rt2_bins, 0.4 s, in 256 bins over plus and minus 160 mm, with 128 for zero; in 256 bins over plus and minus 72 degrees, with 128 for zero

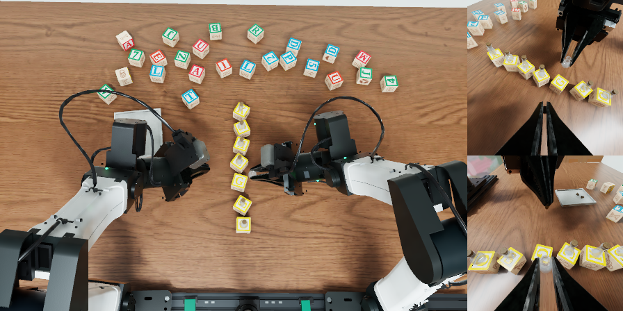R 269 -18 68, -1 91 -42, 100 2 3, 17. L 274 93 85, 26 -77 -58, -93 -37 8, 7. Camera 20 42 877, 34 -1 -94, 0 -100 2

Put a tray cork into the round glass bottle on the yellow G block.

0 128 132 126 128 128 128 220 126 109 125 119 124 110 246
